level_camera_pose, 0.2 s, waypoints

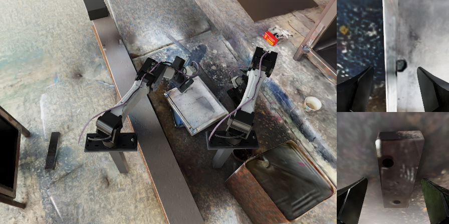R 472 1201 769, -4 99 10, 86 -2 51, 87. L 118 1183 868, 53 80 30, 50 -1 -86, 70. Camera 1296, 2 86 50, 100 -3 0
R618800442496599510586498551087 L530796467553580530550499414070

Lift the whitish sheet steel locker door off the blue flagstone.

R618799444497599512586496551087 L530795467553579530551499414070
